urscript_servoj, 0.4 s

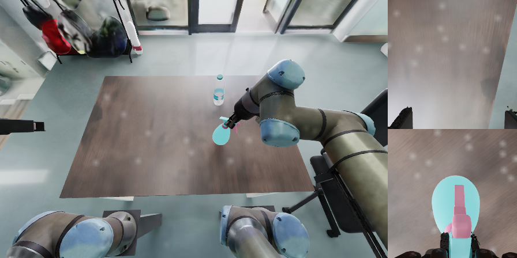R joints 81 -109 124 -114 -77 -58, 399 -171 224, 17 20 -97, -78 62 0, 20. L joints 81 -139 114 -94 -87 -8, 272 414 426, 48 -1 -88, -1 100 -1, 87. Camera 81 -4 754, 48 -3 -88, -3 -100 2
servoj([1.4164, -1.9067, 2.1676, -1.9833, -1.3512, -1.0201]) # right
rq_move(197) # right
servoj([1.4200, -2.4251, 1.9880, -1.6450, -1.5174, -0.1323]) # left
rq_move(1) # left

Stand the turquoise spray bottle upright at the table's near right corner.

servoj([1.0373, -2.0041, 2.2022, -1.8236, -1.3157, -1.4086]) # right
rq_move(255) # right
